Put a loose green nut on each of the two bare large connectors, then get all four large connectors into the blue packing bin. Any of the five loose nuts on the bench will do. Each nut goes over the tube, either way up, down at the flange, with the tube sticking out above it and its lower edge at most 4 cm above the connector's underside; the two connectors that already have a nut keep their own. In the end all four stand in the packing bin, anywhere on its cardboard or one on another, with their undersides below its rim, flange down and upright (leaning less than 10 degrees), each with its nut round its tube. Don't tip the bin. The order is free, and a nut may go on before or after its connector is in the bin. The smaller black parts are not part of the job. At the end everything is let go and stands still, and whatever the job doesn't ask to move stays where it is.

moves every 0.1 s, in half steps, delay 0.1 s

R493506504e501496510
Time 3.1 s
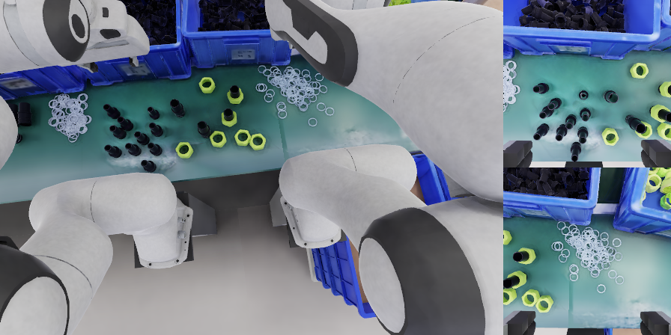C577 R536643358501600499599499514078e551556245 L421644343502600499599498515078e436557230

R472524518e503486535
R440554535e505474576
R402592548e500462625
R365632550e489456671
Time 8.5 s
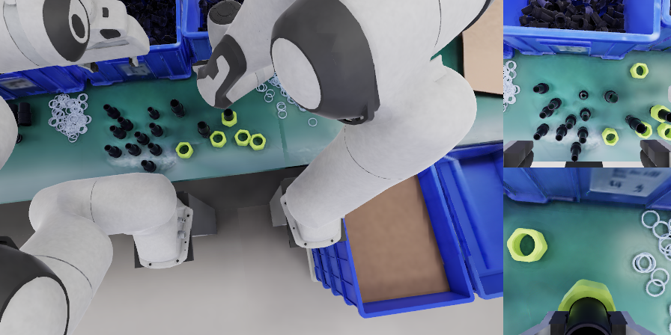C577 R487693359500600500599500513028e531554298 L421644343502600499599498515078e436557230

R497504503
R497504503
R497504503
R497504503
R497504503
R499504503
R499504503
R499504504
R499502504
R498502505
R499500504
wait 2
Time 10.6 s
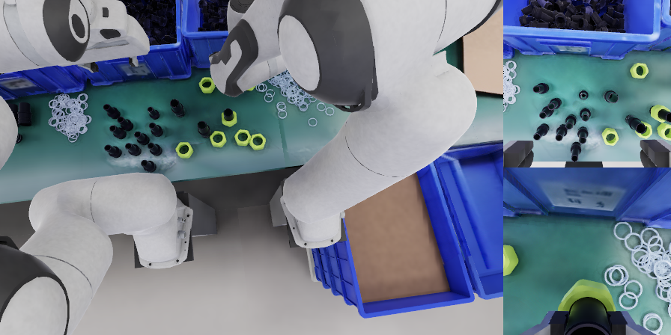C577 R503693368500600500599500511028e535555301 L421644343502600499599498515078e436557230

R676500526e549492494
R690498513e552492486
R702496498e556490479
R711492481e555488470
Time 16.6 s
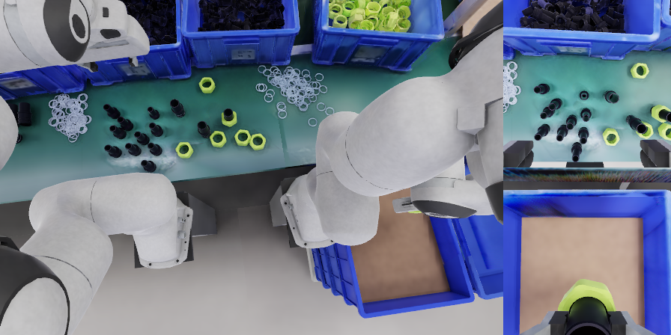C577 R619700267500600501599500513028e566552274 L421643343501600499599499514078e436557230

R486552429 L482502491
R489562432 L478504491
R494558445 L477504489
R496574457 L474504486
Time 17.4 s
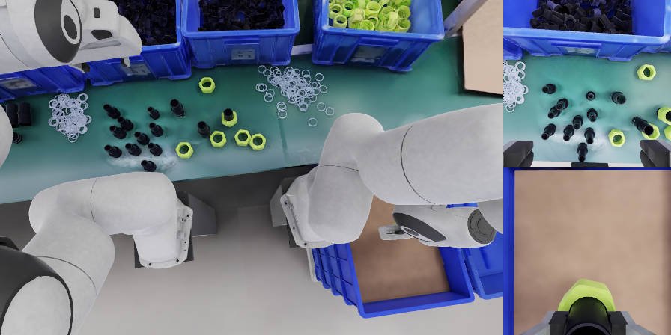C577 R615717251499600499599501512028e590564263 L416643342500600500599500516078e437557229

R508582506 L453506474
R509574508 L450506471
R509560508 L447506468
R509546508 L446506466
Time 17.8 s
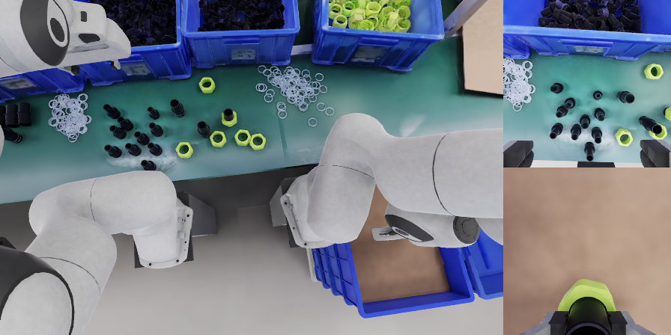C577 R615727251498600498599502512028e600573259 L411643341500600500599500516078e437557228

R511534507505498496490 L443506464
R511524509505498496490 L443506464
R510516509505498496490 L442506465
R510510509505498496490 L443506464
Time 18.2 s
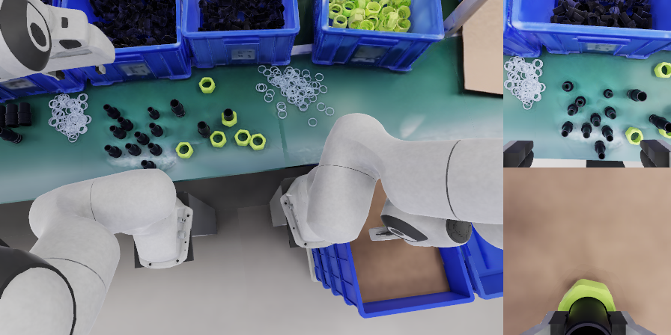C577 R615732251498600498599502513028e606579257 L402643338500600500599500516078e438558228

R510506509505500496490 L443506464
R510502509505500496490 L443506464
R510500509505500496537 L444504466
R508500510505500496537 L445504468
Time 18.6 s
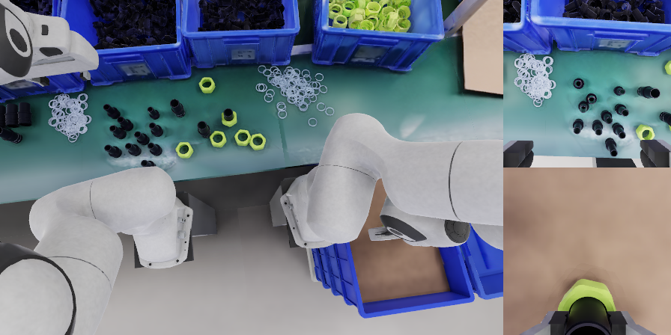C577 R615733251498600498599502513035e606580256 L393643333500600500599500516078e439558227

R508480510505500496529 L445502470
R505460509505500496507 L447500474
R506430513 L450500477
R504404518 L454500482
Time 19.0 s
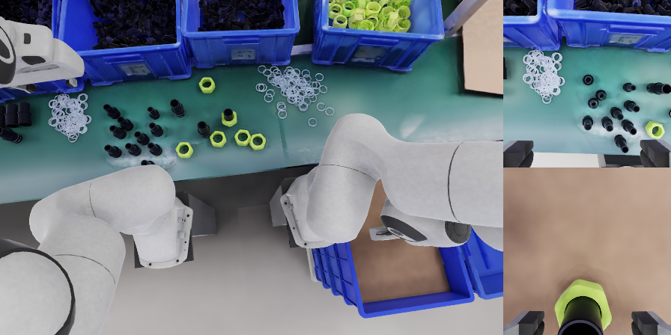C577 R617731251500600498599500514062e604577257 L386644330500600500599500516078e439558227

R499400522 L461500486
R498394539 L464502487
R497394554 L464502489
R495406561 L467504490
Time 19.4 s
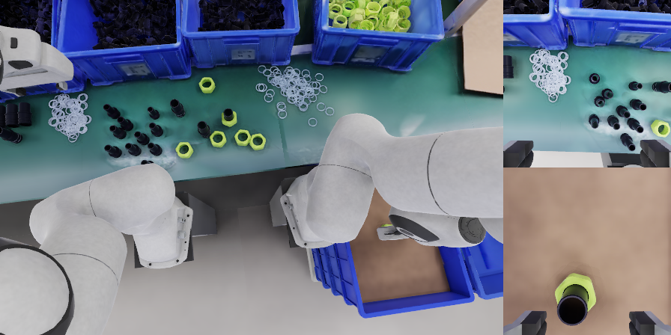C577 R619722253501600499599499515062e596569260 L382643328500600501599500516078e439558227

R496406569 L467504490
R496408573 L468504492
R493416566501506504500 L470504493
R492428577503506503500 L472504493
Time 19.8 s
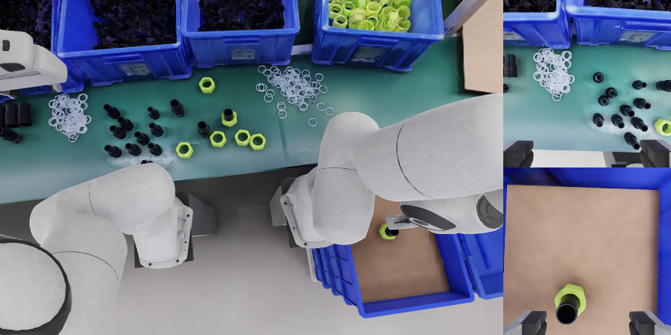C577 R621710262501600499599500515062e583559271 L379643326500600501599500516078e439558227

R488440582503506503500 L475504494
R484452584503504503500 L477504495
R480466560 L480504496
R480476551503504503500 L482504498
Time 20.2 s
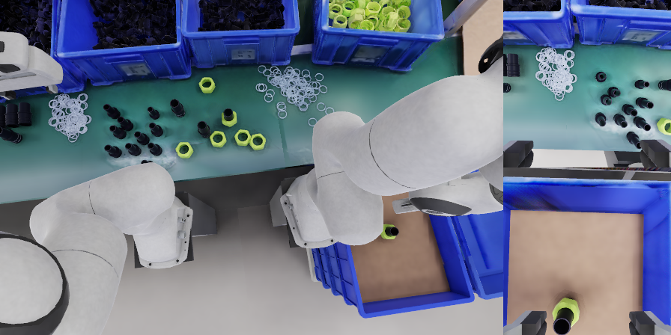C577 R622704272501600499599499515062e574555277 L377643326500600501599500516078e439558228

R481484543503504503500 L484504497
R481488543501504504500 L486506496
R483490542501504504500 L487504498
R483490542501504504500 L491504499
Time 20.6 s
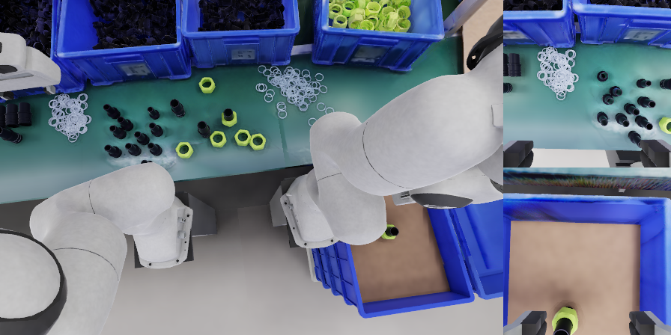C577 R622703276502600499599499515062e572554278 L376643325500600500599500515078e439557229

R483490537501504504500 L494502500
R483490536
R484490533
R484490533
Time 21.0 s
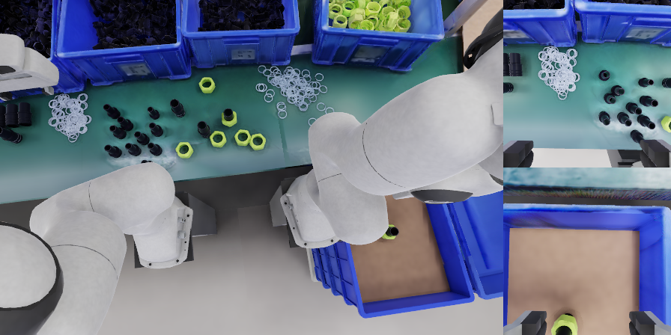C577 R622703280502600499599499514062e572554279 L375644325500600499599500515078e438557230

R484488529
R484488522
R485488518
R484490514
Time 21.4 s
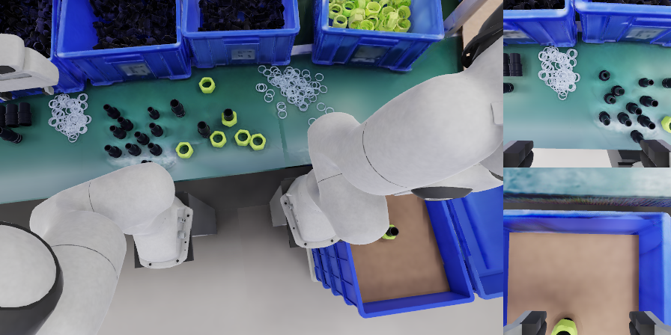C577 R622703282502600499599498514062e571554279 L375644326500600499599500515078e438557230

R484490514
R486490513
R488490508
R493494504
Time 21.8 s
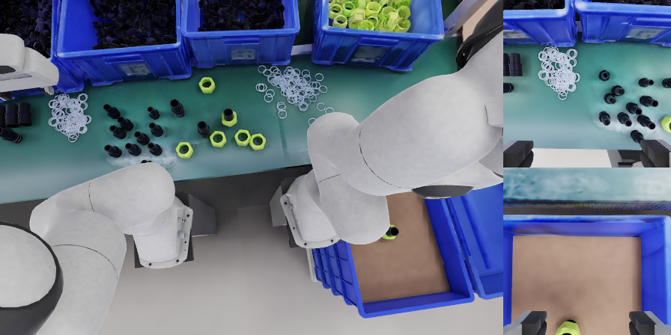C577 R621702283500600500599500513062e570553279 L375644326500600499599500515078e438557230

R496496501
R499500498
hold
R501504497
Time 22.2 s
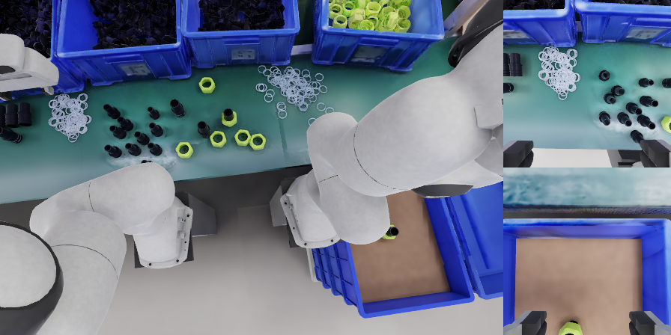C577 R620701284500600500599500513062e568553279 L375644326500600499599500515078e438557230

R503504497
R503504497
R503504497
R503504497
R503504497
R503504497
R503504497
R503504497
R504504499
R504502499
R504500499
hold
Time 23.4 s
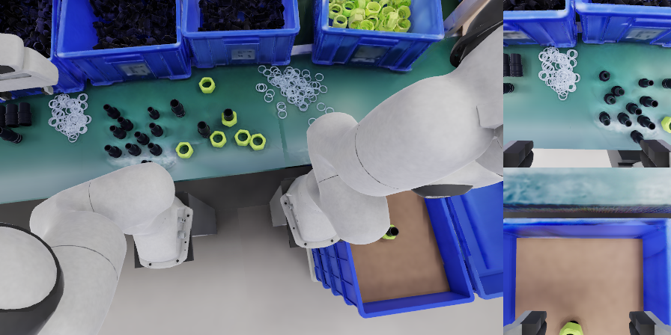C577 R620702284500600500599500513062e568553279 L375644326500600500599500515078e438557230

R503500501e501500502
R501500510e499500504
R500500523e499500509
R498498543e498500513
R494498563500502500500e496500518
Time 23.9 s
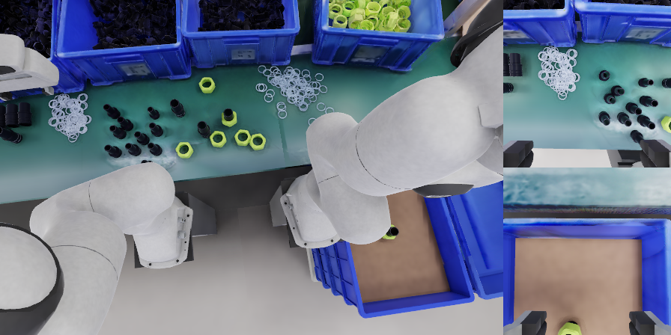C577 R620702285500600500599500514062e568553279 L375644325500600500599500515078e438557230

R492498581e493500523
R486496596500506500500e493500528
R477496607501506502500e490500531
R469496619501506502500e486500532
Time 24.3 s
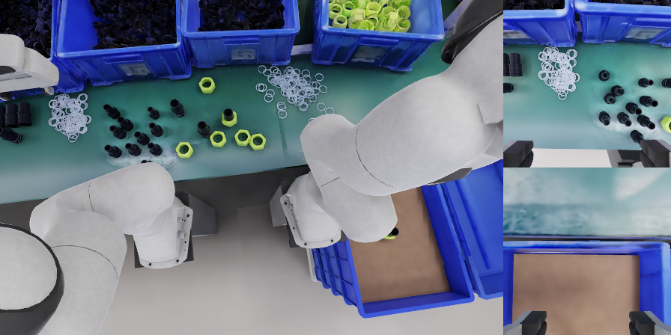C577 R619701296501600500599499513062e568553283 L375644325500600500599500515078e438557229

R459496626501508502500e482500534
R445494635501508502500e480500534
R430494642499510503500e474500536
R415494646499508504500e471500538
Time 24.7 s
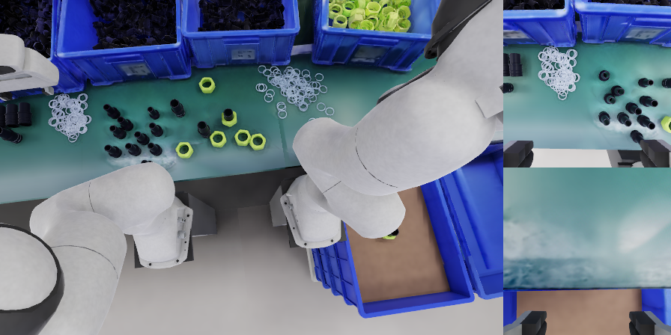C577 R613700317501600501599499511062e565553288 L375644325500600500599500515078e438557229

R397494645499508504500e466500537
R384492641499508503500e463500534
R366492635499510503500e460500531
R351492625499510503500e455500528
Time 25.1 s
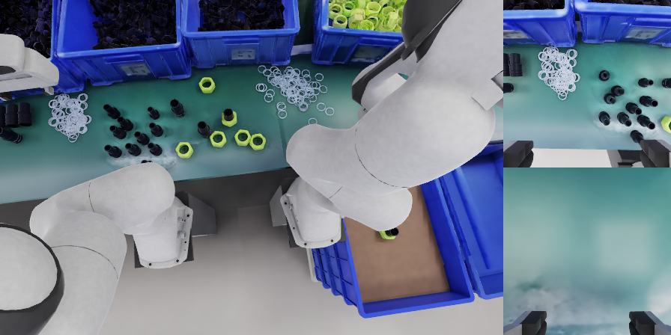C577 R600700336501600501600499509062e561553293 L375644325500600500599500515078e438557229

R338492613499510503500e453500524
R325492600499510503500e450498519
R315490584496510501500e448498516
R308490568496510501500e446498510
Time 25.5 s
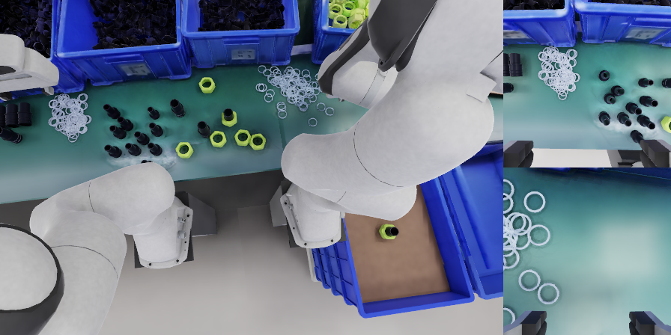C577 R576699353500600501600500506062e554553297 L375644325500600500599500515078e438557229

R304490550496510501500e447498505
R302490532498508501500e447498499
R303490512498508501500e447498495
R306490495498508501500e451498492
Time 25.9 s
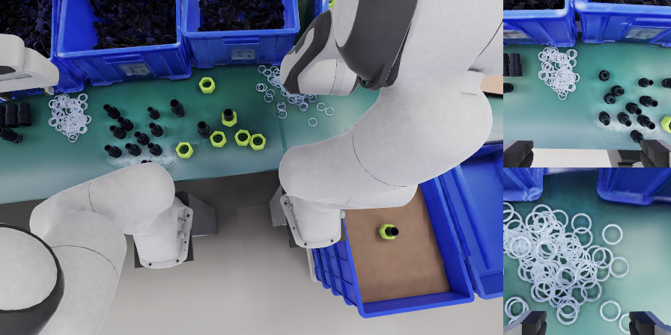C577 R547698361500600501600500503062e547553299 L375644325500600500599500515078e438557229

R313490479497508499500e453498486
R321490466497508499500e456498483
R332490454497508499500e459498480
R346490445497508499500e463498479
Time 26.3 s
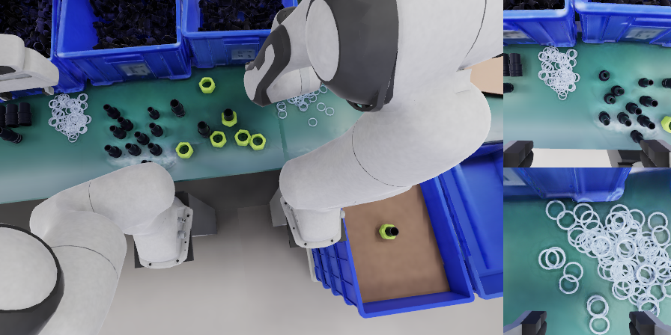C577 R519697359499600501600501500062e540553298 L375644325500600500599500515078e438557229

R358490439497508499500e467498478
R374490435497508499500e471498476
R389492435497506499500e475498477
R405492438497506499500e480498477
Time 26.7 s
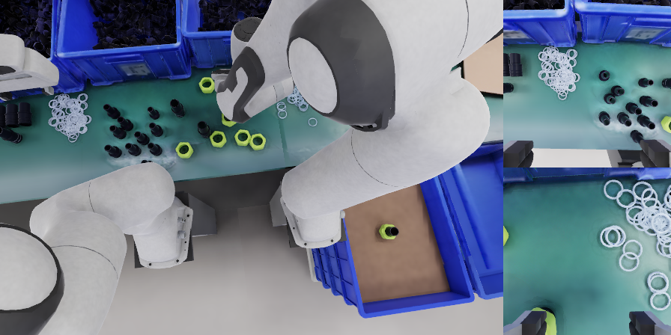C577 R495696350499600501600501498062e534553295 L375644325500600500599500515078e438557229

R421492442497506499500e482498479
R436494450497506499500e487498481
R452494457e490498484
R468494469e494498487
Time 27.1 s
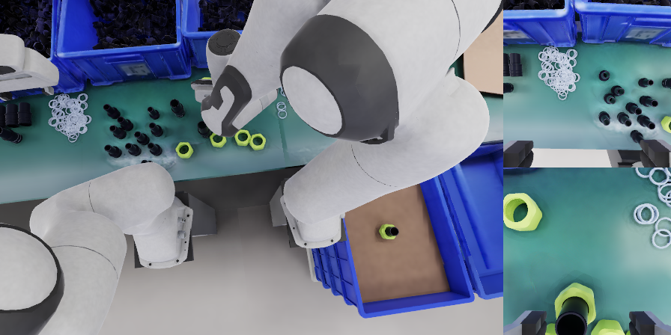C577 R486695343499600501600501497062e532553293 L375644325500600500599500515078e438557229

R480496479e496498489
R489496487
R495496491
R497496492
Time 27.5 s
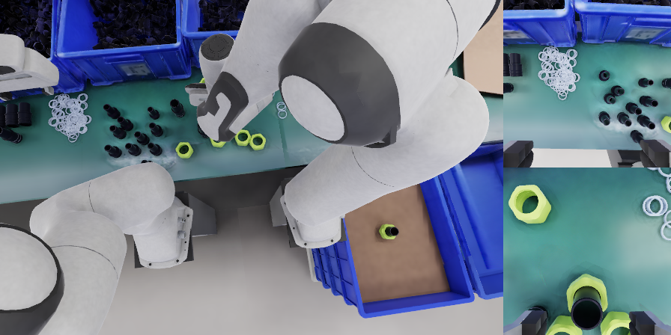C577 R483695341499600501600501497062e531553293 L375644325500600500599500515078e438557229

R497496492
R496496493
R496496495
R499496498
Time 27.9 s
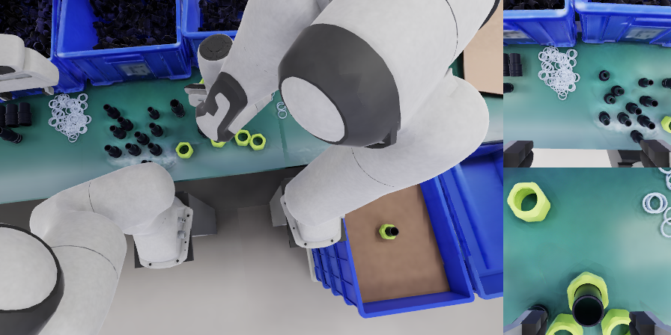C577 R482695340500600500600500496062e531553292 L375644325500600500599500515078e438557229

R502496499
R503496501
R503496501
R503496501
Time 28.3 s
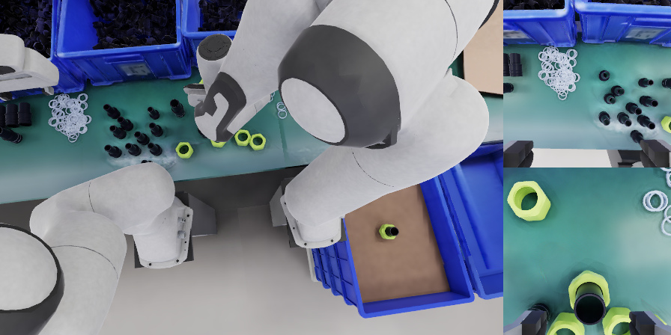C577 R482695340500600499600500495062e531553292 L375644325500600500599500515078e438557229

hold
hold
hold
hold
hold
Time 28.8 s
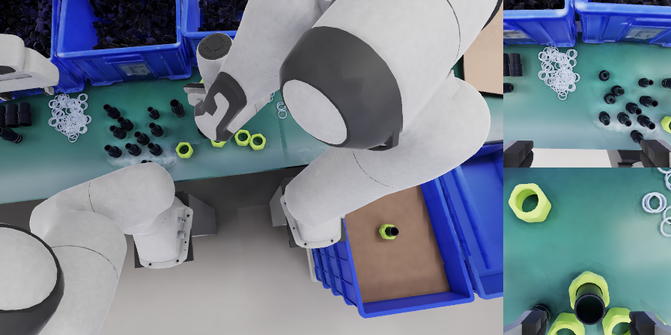C577 R482694340500600500600500495062e531553293 L375644325500600500599500515078e438557229

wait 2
R502524499
R498546501
R498558501
R494568502
R492560503
R489548504
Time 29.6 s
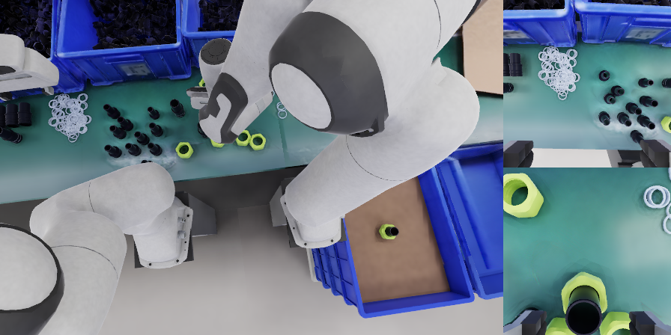C577 R484699339501600499600499495062e529554296 L375644325500600500599500515078e438557229

R486534507503500501460
R484522508503500503460
R484516508503500503471
R486514507503500503491
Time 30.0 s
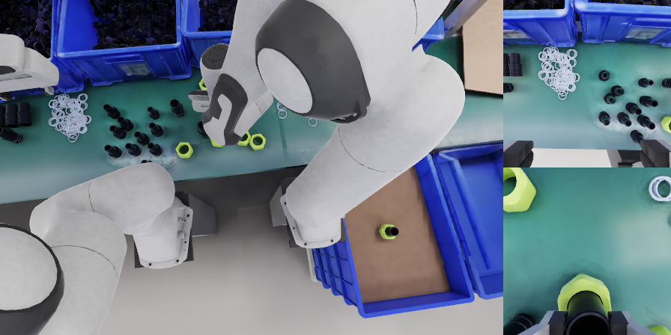C577 R484702339501600499600499495029e526556300 L375644325500600500599500515078e438557229

R486514507503500503491
R489514506501500502491
R494502502
R497490499
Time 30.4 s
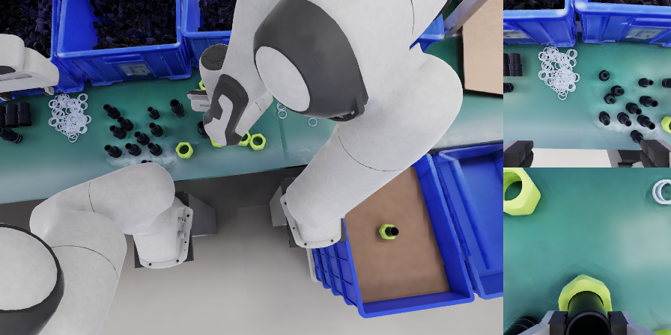C577 R483702340501600500600499495029e526556300 L375644325500600500599500515078e438557229

R499456496
R499424496
R502426499
R506438500
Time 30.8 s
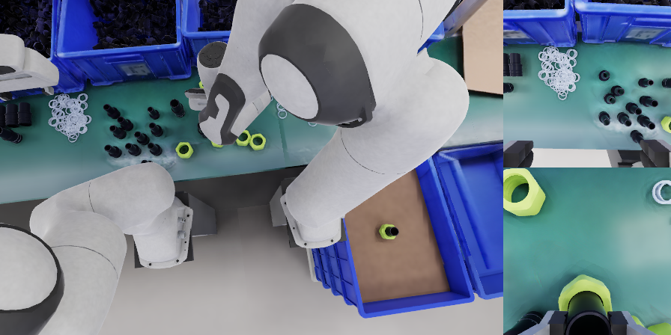C577 R481699340500600500600500494029e528555298 L375644325500600500599500515078e438557229

R512462498
R517482494
R518492492
R518494492
